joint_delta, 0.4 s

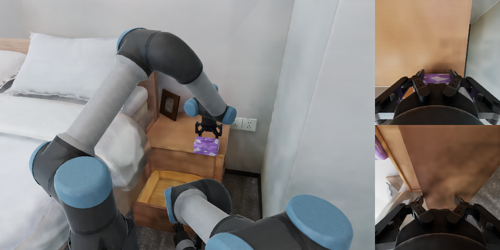R joints -146 31 70 -275 -92 94, 384 158 240, 85 52 -11, -13 0 -99, 85. L joints -206 -38 85 -140 -88 -26, 706 58 505, 6 0 -100, 0 -100 0, 72. Camera -355 -80 1202, 84 20 -50, 23 -97 0

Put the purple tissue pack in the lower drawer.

R502484532496499501500 L502477490533501504501
